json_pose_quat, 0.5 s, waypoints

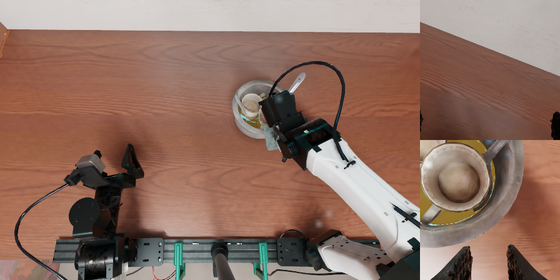R 314 -173 140, 46 -22 -86, 8 -96 29, 29. L 242 270 171, 99 3 -15, 8 -94 34, 95. Camera 65 35 785, 32 -1 -95, 0 -100 1
{"right": {"position": [0.314, -0.173, 0.140], "rotation": [0.131, 0.962, 0.072, 0.230], "gripper": 0.029}, "left": {"position": [0.242, 0.270, 0.171], "rotation": [0.102, 0.744, 0.145, 0.644], "gripper": 0.095}}

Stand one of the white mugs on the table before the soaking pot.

{"right": {"position": [0.367, -0.109, 0.134], "rotation": [0.099, 0.991, 0.077, 0.038], "gripper": 0.028}}
